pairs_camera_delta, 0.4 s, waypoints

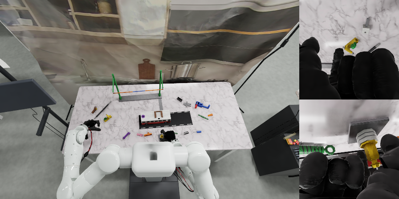R 105 313 1388, -72 28 64, -18 81 -55, 41, tips -7 -134 203, -12 -174 192, -12 -132 120, 20 -127 119, 24 -145 107. L -401 227 1277, 65 42 64, -39 -54 75, 36, tips -20 135 211, -11 174 196, -15 134 118, 3 130 109, 11 131 104. Camera 1382, -2 -52 -85

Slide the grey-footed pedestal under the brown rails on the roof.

R: position x=+0 y=+7 z=+11 rotation rx=+0.1 ry=+0.0 rz=-0.1 grip=+3 thumb thumb_x=+0 thumb_y=+0 thumb_z=+0 index index_x=+0 index_y=+0 index_z=+0 | L: rotation rx=+0.1 ry=+0.1 rz=-0.1 grip=-1 thumb thumb_x=+0 thumb_y=+0 thumb_z=+0 index index_x=+0 index_y=+0 index_z=+0
